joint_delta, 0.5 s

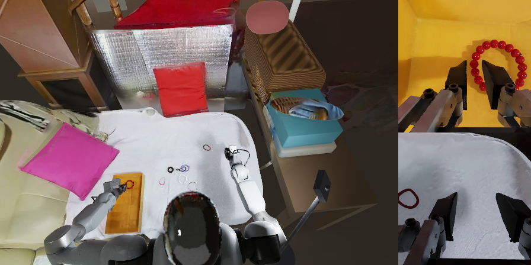R joints -51 69 14 79 27 -23 10, 662 -268 128, 87 0 -50, 0 -100 0, 44. L joints 29 -26 45 -72 -85 6 -3, 513 466 21, 63 -8 -78, 0 -99 10, 19. Camera -90 -20 1433, 57 -3 -82, -10 -99 -3

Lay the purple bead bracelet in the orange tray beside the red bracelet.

R500500500500500500500501 L479538490427491547465501
